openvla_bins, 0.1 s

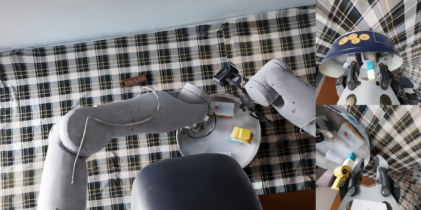R 276 -11 1196, 1 18 98, 69 -71 13, 31. L 132 40 1249, 20 16 97, 52 -86 3, 37. Camera 1277, 0 -18 -98

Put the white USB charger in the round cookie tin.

128 128 128 128 128 128 64 128 128 130 128 128 128 0
